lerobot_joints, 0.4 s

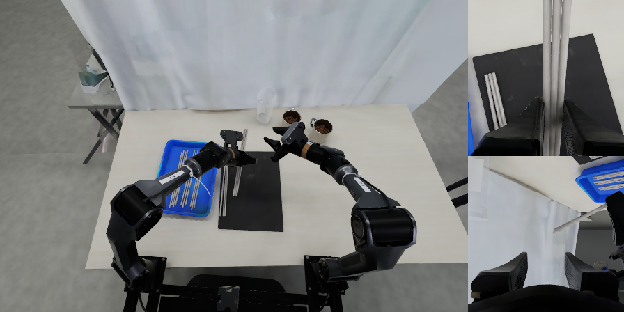R joints -12 95 -53 -78 -42 50, 416 -134 238, 63 69 -36, -75 65 -9, 43. L joints -41 113 -83 -1 33 -24, 377 -26 142, 39 -34 -85, -31 -92 23, 17. Camera -39 -18 928, 48 2 -88, 0 -100 -2
{"right_j1.pos": -12.5, "right_j2.pos": 94.5, "right_j3.pos": -52.7, "right_j4.pos": -77.7, "right_j5.pos": -42.2, "right_j6.pos": 50.5, "right_grip.pos": 44, "left_j1.pos": -40.9, "left_j2.pos": 112.7, "left_j3.pos": -82.7, "left_j4.pos": -0.7, "left_j5.pos": 33.2, "left_j6.pos": -24.5, "left_grip.pos": 17}

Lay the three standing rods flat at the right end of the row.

{"right_j1.pos": -12.4, "right_j2.pos": 94.7, "right_j3.pos": -52.9, "right_j4.pos": -77.9, "right_j5.pos": -42.0, "right_j6.pos": 50.6, "right_grip.pos": 44, "left_j1.pos": -40.3, "left_j2.pos": 123.8, "left_j3.pos": -91.5, "left_j4.pos": -0.7, "left_j5.pos": 56.4, "left_j6.pos": -35.4, "left_grip.pos": 11}
